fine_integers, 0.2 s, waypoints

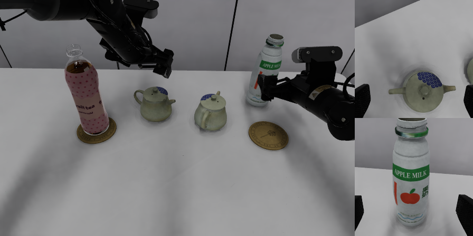R 497 -245 136, 95 12 -29, 13 -99 0, 98. L 516 69 151, 52 -26 -81, -45 -89 -1, 98. Camera 27 4 442, 73 -1 -68, 0 -100 2
49660,-24544,13618,-24547,-1568,-18264,9795,51559,6888,15084,27913,-6667,8948,9811

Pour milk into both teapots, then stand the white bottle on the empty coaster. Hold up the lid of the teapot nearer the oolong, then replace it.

49655,-24551,13616,-24561,-1536,-18209,9917,51190,6355,13738,27861,-6736,8955,9870
